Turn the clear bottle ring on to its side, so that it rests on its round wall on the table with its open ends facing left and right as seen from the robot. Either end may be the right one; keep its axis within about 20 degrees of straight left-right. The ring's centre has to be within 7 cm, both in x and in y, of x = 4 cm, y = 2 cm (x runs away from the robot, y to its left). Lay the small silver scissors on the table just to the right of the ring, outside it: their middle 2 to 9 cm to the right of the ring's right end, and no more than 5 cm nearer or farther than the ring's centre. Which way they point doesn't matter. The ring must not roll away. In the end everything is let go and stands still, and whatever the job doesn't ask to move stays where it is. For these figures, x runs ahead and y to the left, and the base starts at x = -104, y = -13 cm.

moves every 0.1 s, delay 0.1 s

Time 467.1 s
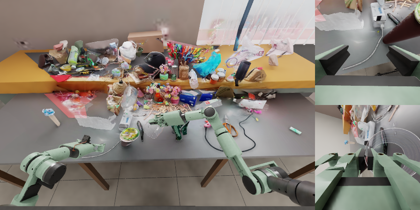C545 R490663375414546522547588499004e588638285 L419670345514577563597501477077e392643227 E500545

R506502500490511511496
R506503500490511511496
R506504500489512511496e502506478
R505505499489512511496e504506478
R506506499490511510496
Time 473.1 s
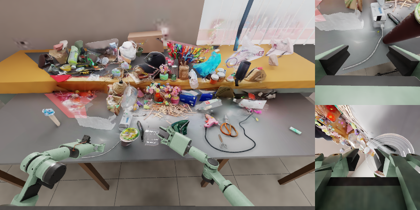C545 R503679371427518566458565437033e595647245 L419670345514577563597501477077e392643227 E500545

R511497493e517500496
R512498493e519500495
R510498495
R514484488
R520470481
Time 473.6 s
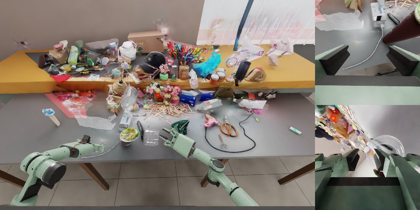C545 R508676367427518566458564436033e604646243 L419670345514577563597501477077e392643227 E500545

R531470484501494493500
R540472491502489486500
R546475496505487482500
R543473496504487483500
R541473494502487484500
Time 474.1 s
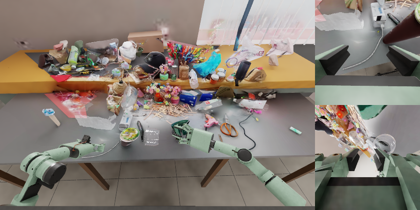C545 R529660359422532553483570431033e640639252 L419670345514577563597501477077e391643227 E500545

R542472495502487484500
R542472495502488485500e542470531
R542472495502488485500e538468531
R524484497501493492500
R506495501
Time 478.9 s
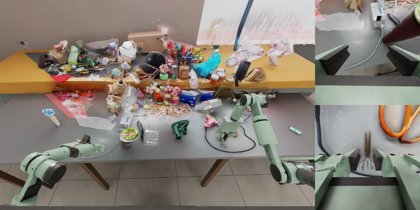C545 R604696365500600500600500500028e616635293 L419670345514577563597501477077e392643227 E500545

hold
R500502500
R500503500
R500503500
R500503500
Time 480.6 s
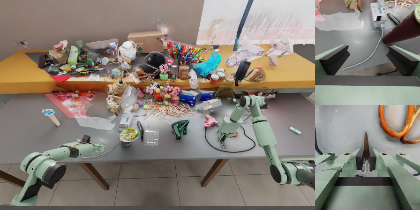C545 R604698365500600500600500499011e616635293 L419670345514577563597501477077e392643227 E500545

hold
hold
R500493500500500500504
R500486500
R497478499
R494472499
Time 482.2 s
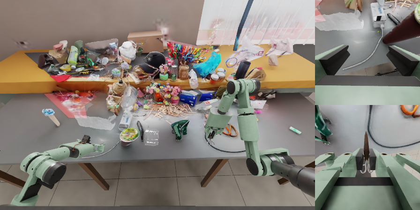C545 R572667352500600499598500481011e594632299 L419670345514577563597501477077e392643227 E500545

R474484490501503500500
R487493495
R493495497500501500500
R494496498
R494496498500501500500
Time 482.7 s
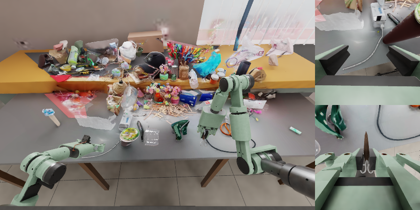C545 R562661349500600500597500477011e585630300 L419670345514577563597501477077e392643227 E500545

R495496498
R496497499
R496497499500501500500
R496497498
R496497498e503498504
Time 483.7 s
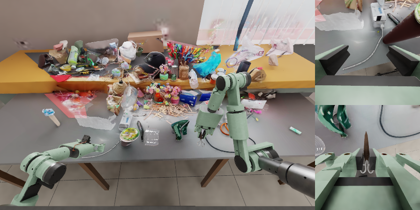C545 R558658347500600500597500475011e583629301 L419670345514577563597501477077e392643227 E500545

R496498499
R496497499500501500500
R497497499e503498504
R498498499e505498504
hold
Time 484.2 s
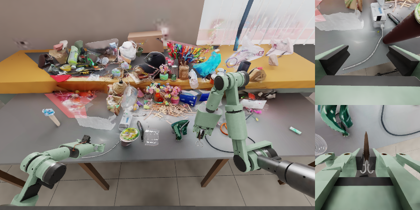C545 R556657346500600500597500474011e582629301 L419670345514577563597501477077e392643227 E500545

hold
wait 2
R496502502500501500500e498499501
R484509508500503500500e495498501
R469517514500505500500e492497502
R458525516501507501500e489496502
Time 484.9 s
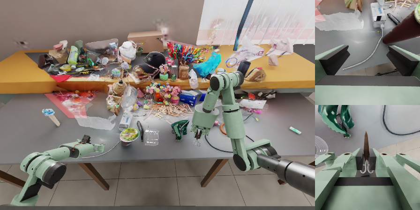C545 R552660348500600500595499470011e582628302 L419670345514577563597501477077e392643227 E500545

R451532514500509502500e487496501
R448536510500510502500e486495502
R451536507500510501500e487494502
R458533504499510501500e488494502
R469526501499508501500e491495501
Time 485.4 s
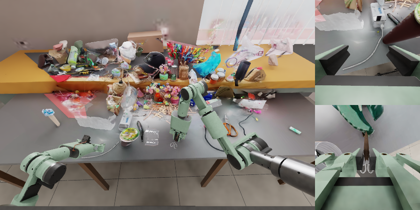C545 R524680355498600500587502450011e575626303 L419670345514577563597501477077e392643227 E500545

R482515500500505501500e495498500
R493506500e498499500
hold
hold
hold
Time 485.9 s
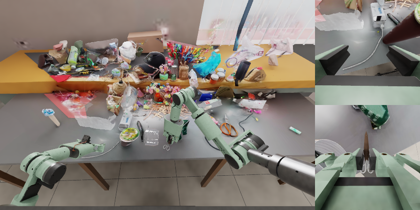C545 R519684355497600500584502447011e573625303 L419670345514577563597501477077e392643227 E500545

hold
R500501500
R500503501500499500500
R500504501
R500504501
R500502501e506498506
R499502501500499500500e507497508
R500503502
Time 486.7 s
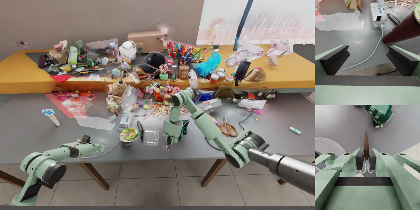C545 R519686355497600499585502448011e574625304 L419670345514577563597501477077e392643227 E500545

R500503502500499500500
R500504502
R500503501
R500502501500499500500
R500503501
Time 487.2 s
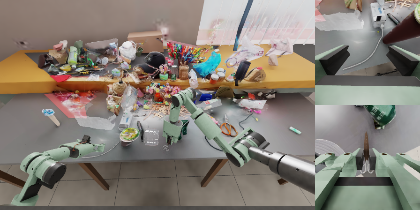C545 R519688356497600499586502448011e575624305 L419670345514577563597501477077e392643227 E500545

R500504501500499500500e506498505
R500504501e507498506
R500502502
R500502501500499500500
R500503501
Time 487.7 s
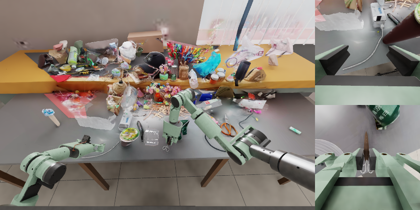C545 R519689356497600499586502450011e577624307 L419670345514577563597501477077e392643227 E500545

R500504501
R500504501500499500500
R500502501
R499502501
R499504501500499500500
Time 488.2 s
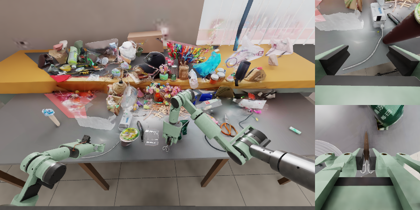C545 R519691357497600499587502450011e577624307 L419670345514577563597501477077e392643227 E500545

R500504501e505498505
R500503501500499500500e505498505
R500502502
R500503502
R500503501500499500500
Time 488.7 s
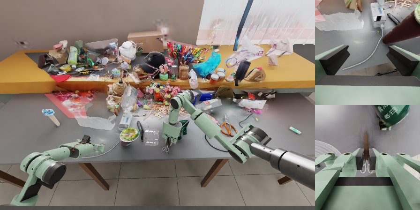C545 R518693357497600499587502452011e578623308 L419670345514577563597501477077e392643227 E500545

R500504501
R500504501500499500500
R500502501
R500502501
R500503501500499500500
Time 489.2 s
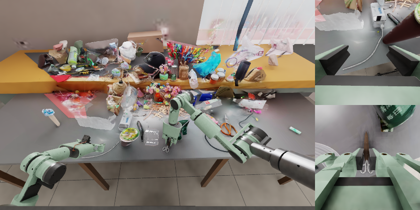C545 R519695358497600499588502453011e578623308 L419670345514577563597501477077e392643227 E500545

R499504501
R499504501500499500500
R500503501
R500503500e504499503
R500503500e505499503
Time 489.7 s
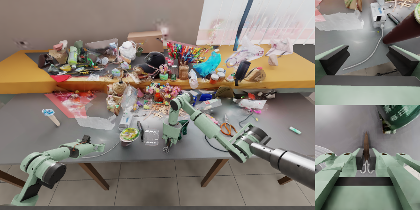C545 R518697358497600499589502455011e578623308 L419670345514577563597501477077e392643227 E500545

R500503501
hold
hold
hold
hold
R500500500500500500515
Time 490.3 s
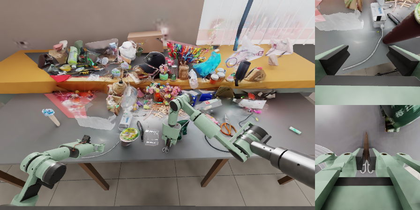C545 R518697358497600499589502454011e578623309 L419670345514577563597501477077e392643227 E500545

R500500500500500500515
R500499500500500500513
hold
hold
hold
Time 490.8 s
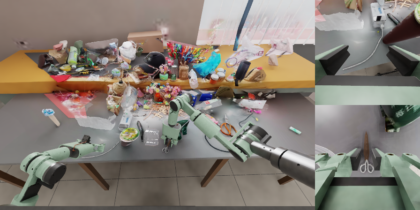C545 R518698358497600499589502454024e579623309 L419670345514577563597501477077e392643227 E500545

hold
R501490499
R502480499
R505466496
R507455493
R515454489
R523456485
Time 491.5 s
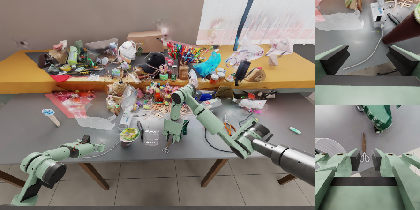C545 R521681356497600499589502455024e581621311 L419670345514577563597501477077e392643227 E500545

R529461486
R532466486
R519482492
R505497498
R500500500
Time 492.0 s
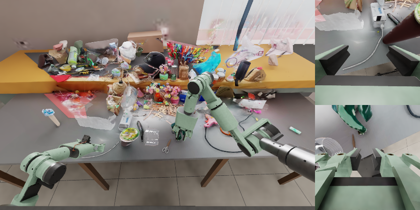C545 R533665350497600499589502454024e588622313 L419670345514577563597501477077e392643227 E500545

hold
hold
hold
hold
hold
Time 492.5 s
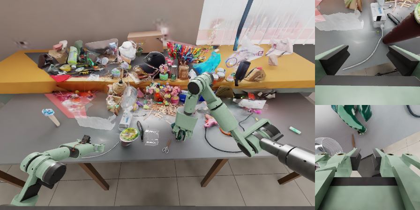C545 R533665350497600499589502454024e588622313 L419670345514577563597501477077e392643227 E500545

hold
hold
hold
hold
hold
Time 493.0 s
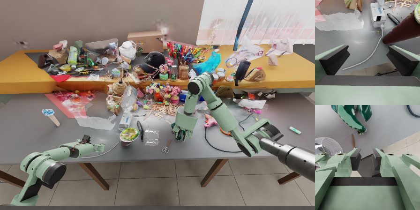C545 R533665350497600499589502454024e588622313 L419670345514577563597501477077e392643227 E500545

hold
hold
hold
hold
hold
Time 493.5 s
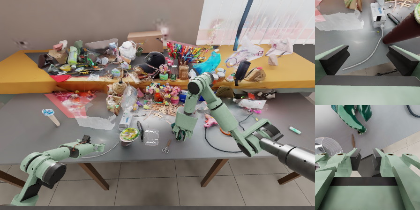C545 R533665350497600499589502454024e588622313 L419670345514577563597501477077e392643227 E500545

done
